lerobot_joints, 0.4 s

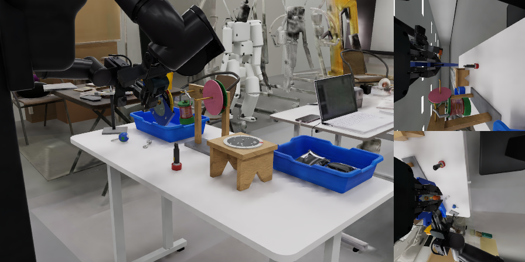R joints -20 -46 52 -118 61 -27 42, 301 21 235, 20 65 -73, 0 75 67, 14. L joints -4 18 -2 -83 179 8 87, 365 89 235, 1 -95 -31, 100 1 0, 12. Camera -436 -1059 540, 64 71 -30, 75 -67 -1
{"right_j1.pos": -20.3, "right_j2.pos": -45.8, "right_j3.pos": 52.3, "right_j4.pos": -117.7, "right_j5.pos": 61.4, "right_j6.pos": -27.1, "right_j7.pos": 41.5, "right_grip.pos": 14, "left_j1.pos": -3.6, "left_j2.pos": 18.1, "left_j3.pos": -2.3, "left_j4.pos": -83.4, "left_j5.pos": 179.0, "left_j6.pos": 8.0, "left_j7.pos": 86.7, "left_grip.pos": 12}

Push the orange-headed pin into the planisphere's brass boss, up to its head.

{"right_j1.pos": -20.5, "right_j2.pos": -45.8, "right_j3.pos": 52.1, "right_j4.pos": -117.7, "right_j5.pos": 61.3, "right_j6.pos": -27.3, "right_j7.pos": 41.3, "right_grip.pos": 0, "left_j1.pos": -3.6, "left_j2.pos": 18.1, "left_j3.pos": -2.3, "left_j4.pos": -83.4, "left_j5.pos": 179.0, "left_j6.pos": 8.0, "left_j7.pos": 86.7, "left_grip.pos": 0}
